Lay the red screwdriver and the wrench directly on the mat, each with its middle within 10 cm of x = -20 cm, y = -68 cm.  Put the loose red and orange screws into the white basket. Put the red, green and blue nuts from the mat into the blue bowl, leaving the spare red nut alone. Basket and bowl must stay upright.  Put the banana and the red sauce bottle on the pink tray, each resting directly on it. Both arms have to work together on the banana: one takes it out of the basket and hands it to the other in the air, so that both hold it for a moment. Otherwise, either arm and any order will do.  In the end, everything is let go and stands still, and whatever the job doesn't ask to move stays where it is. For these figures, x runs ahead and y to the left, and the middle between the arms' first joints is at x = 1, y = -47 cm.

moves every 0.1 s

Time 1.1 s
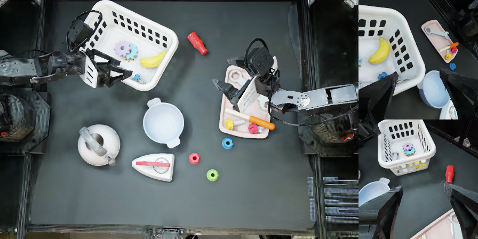C578 R521696324429546553562508578061 L461704329581551528556448436061

R503504506500502497500
R506509512500505494500
R515520523499509486500
R523529530498512479500
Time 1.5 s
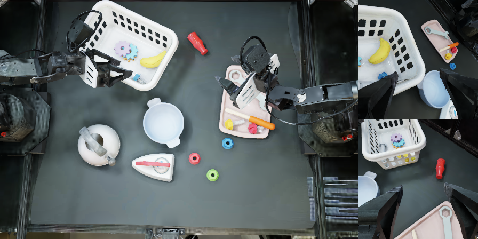C578 R525703329439555557567498574061 L461704329581551528556448435061

R533537531493514472500
R540543528488515468500
R543545515481512468481
R543545505476510470481
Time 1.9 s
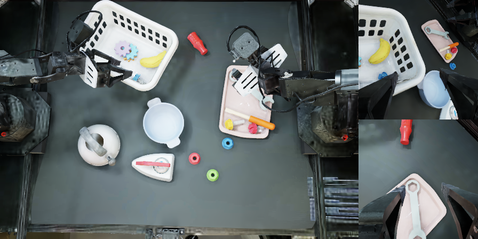C578 R541719338477582553572477566048 L461704329581551528556448435061

R534539490470506476490
R528534481466503480500
R515524477466501488500
R505516477469501495500
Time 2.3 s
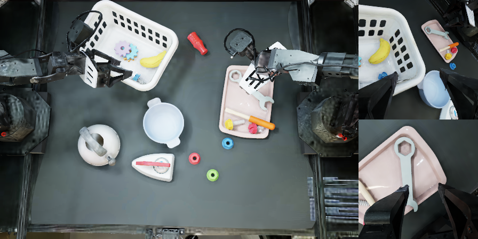C578 R552732332502598517567486573042 L461704329581551528556448435061

R496507482478501500500
R494502488486501502500
R493499494493501502500
R494497498497501502500
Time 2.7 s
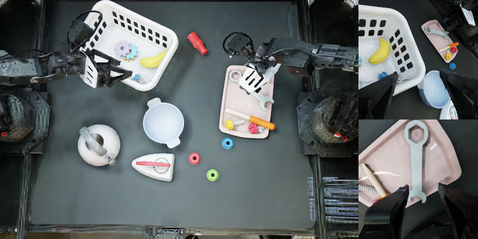C578 R553734328503600501567498574042 L461704329581551528556448435061

R495496500
R495496501
R494496501
R494496502
R494496502
R495496502
R495496501
R494496501
R495496501
R495496501
R495496501
R494496501
R494501500503500499500
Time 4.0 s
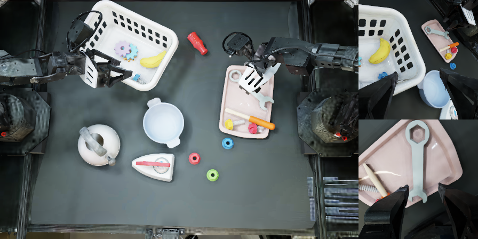C578 R552734328503600500568498574042 L461704329581551528556448436061

R495506497505500496500
R492515495510499492494
R489521495514499490494
R494524496512498492500
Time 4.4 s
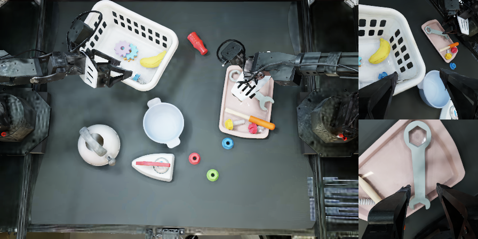C578 R551741326514598511568482571037 L461704329581551528556448436061

R499524499509497495500
R502518502505499498500
R504513502
R503506501501500499463
